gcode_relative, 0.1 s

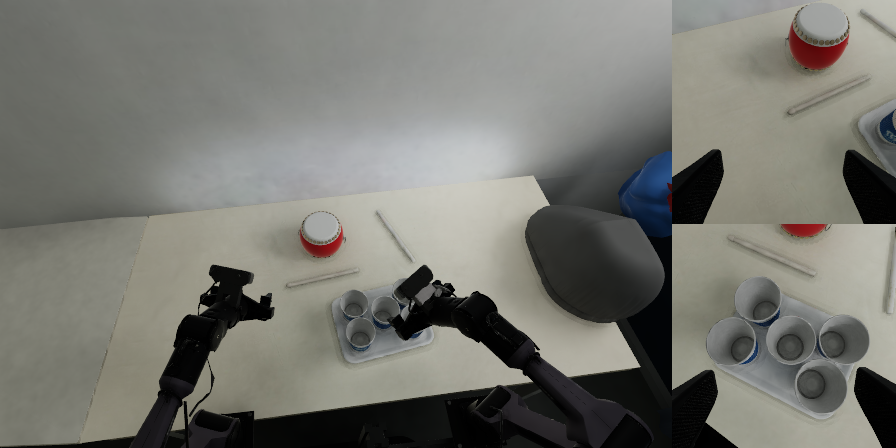R 215 -139 245, 43 34 -84, 62 -79 -1, 99. L 265 229 255, 66 -19 -72, -28 -96 0, 87. Camera -104 32 1067, 56 -2 -83, -5 -100 -2

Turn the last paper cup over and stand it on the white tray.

M2
